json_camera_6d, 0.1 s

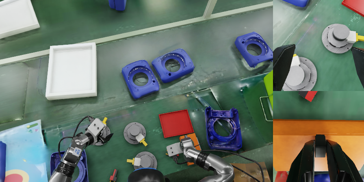R 249 294 1091, 17 39 90, -22 -88 42, 12. L -136 170 972, 54 -22 81, 71 63 -31, 68. Camera 1167, 0 -42 -91
{"right": {"position": [0.249, 0.294, 1.091], "rotation": [-0.959, 0.274, 0.066, -0.223, -0.879, 0.421], "gripper": 0.012}, "left": {"position": [-0.136, 0.170, 0.972], "rotation": [0.443, -0.744, -0.500, 0.713, 0.631, -0.307], "gripper": 0.068}}

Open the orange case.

{"right": {"position": [0.252, 0.290, 1.084], "rotation": [-0.964, 0.265, 0.036, -0.225, -0.878, 0.423], "gripper": 0.009}, "left": {"position": [-0.136, 0.170, 0.972], "rotation": [0.443, -0.744, -0.501, 0.712, 0.631, -0.309], "gripper": 0.068}}
